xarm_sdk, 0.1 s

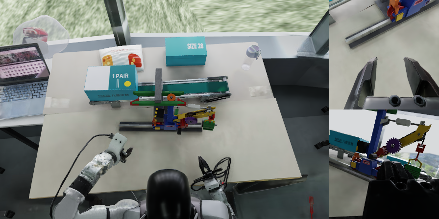R 209 -127 127, 89 37 28, 29 -92 27, 0. L 265 166 144, 58 -38 -72, -54 -84 0, 38. Camera -30 8 1063, 45 0 -90, -3 -100 -2
right.set_servo_cartesian([209.1, -127.0, 126.8, 44.0, -66.7, 156.0])
right.set_gripper_position(0)
left.set_servo_cartesian([265.0, 165.9, 144.2, -180.0, -43.8, -33.0])
left.set_gripper_position(388)

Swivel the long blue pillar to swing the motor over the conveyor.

right.set_servo_cartesian([209.2, -127.1, 126.7, 44.0, -66.7, 155.9])
left.set_servo_cartesian([264.8, 183.4, 139.4, -179.6, -40.4, -32.7])
left.set_gripper_position(389)
